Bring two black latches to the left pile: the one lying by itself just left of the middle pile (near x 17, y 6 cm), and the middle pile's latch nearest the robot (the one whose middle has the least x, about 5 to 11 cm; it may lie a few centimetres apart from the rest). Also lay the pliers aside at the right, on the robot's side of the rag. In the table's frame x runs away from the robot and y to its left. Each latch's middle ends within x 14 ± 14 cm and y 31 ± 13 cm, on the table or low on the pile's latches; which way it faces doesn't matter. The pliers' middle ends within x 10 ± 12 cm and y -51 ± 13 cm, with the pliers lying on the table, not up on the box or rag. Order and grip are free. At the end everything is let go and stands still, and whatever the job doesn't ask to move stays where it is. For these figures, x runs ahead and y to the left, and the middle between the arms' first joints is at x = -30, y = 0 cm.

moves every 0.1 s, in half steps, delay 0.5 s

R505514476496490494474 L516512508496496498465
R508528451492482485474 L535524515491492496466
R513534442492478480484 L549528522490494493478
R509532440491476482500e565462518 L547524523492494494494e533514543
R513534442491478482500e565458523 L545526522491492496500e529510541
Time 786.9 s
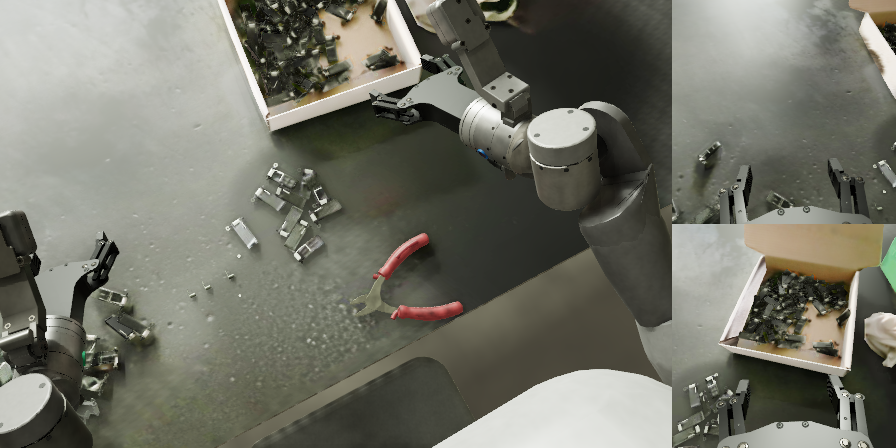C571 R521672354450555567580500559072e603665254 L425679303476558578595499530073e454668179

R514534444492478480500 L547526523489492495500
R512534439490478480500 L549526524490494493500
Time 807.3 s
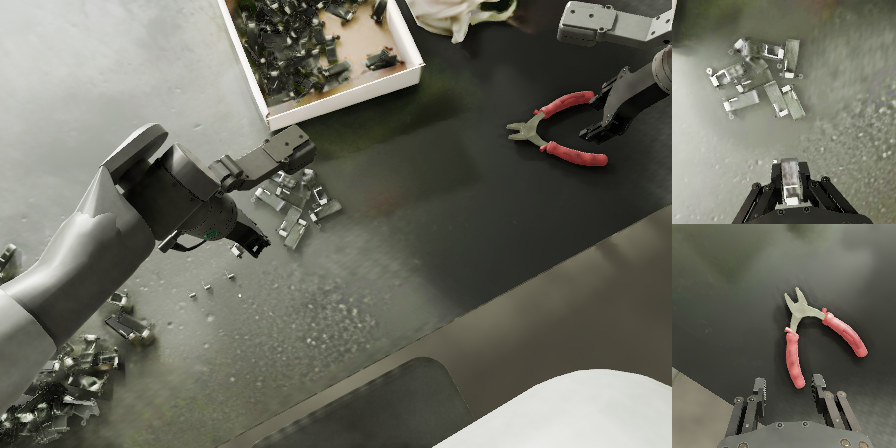C571 R587693350477597510539499592044e641597281 L474703314520597517567499426016e422611242

L430510493500490500490
L429510490500488500490
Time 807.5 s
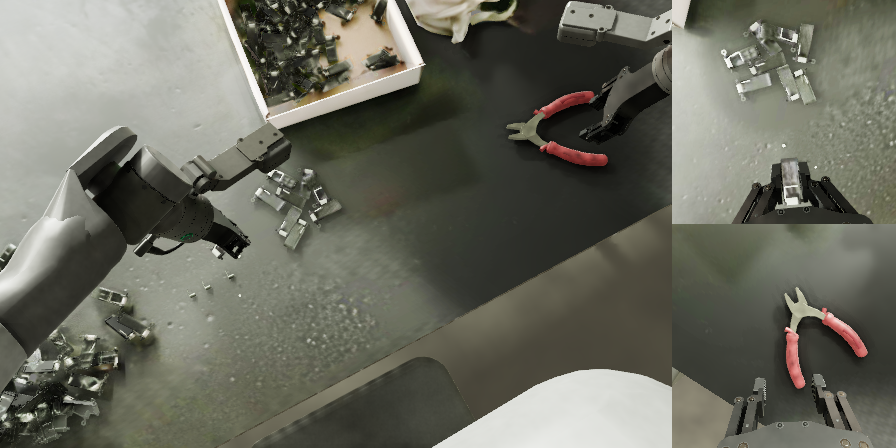C571 R587693350477597510539499592044e641597281 L467702313519597518570500429016e419608239

L427512491501488503490
L431512491500490500490
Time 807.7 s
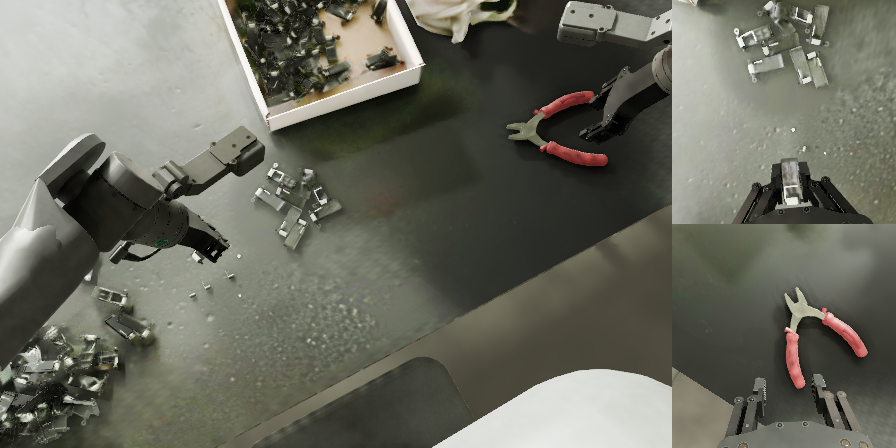C571 R587693350477597510539499592044e641597281 L461703312518597519572500431016e417607235

L431510491500490500490
L427510491499488502490
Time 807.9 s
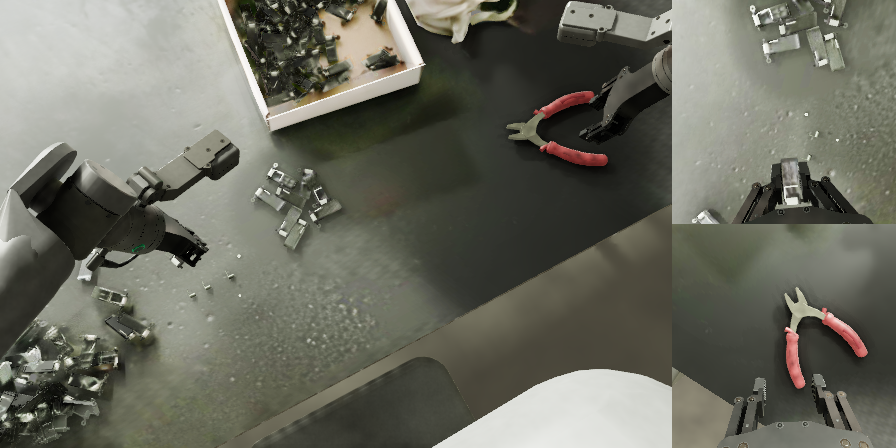C571 R587693350477597510539499592044e641597281 L454704311518597519575500433016e415606233

L428510492500488500490
L428510492502488501490
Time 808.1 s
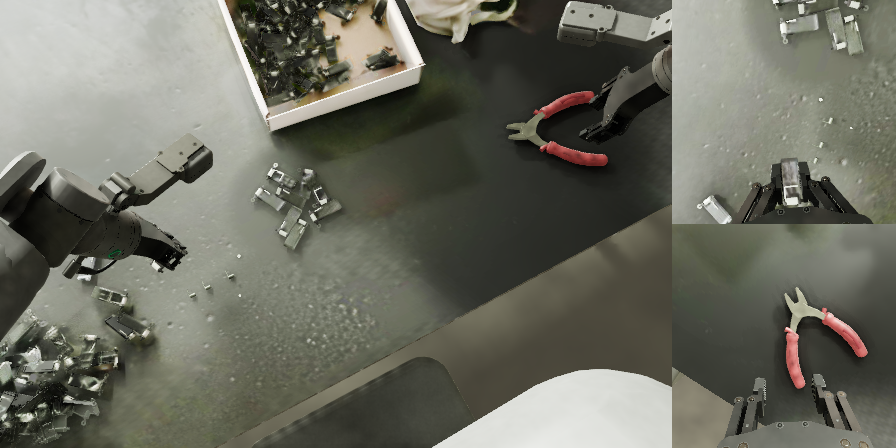C571 R587693350477597510539499592044e641597281 L447705310516597520577500436016e413606230

L429512490501490503490
L433514487500490500490
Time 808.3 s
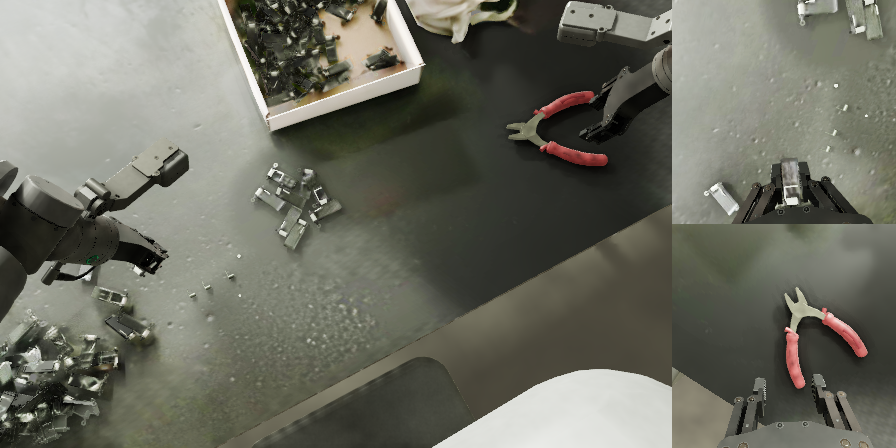C571 R587693350477597510539499592044e641597281 L440706309516597521579500439016e412606228

L430514488500488500490
L428516487499488502490
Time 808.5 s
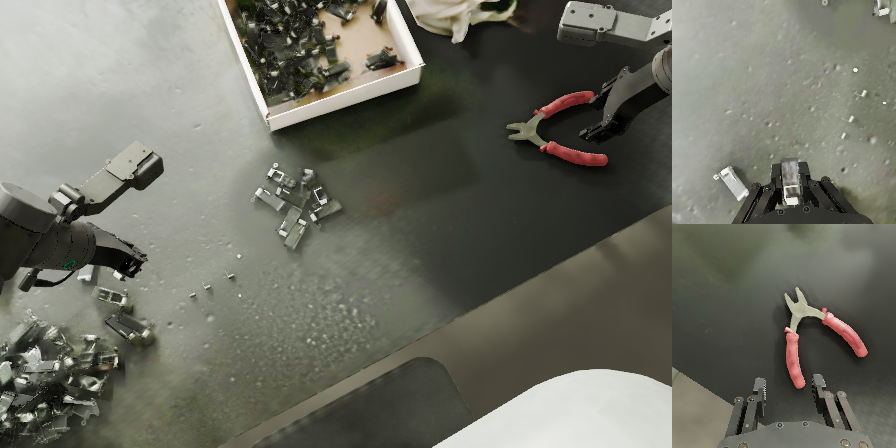C571 R587693350477597510539499592044e641597281 L433707308515597521582500442016e411606226

L433518487499490502490
L460512491500494500490
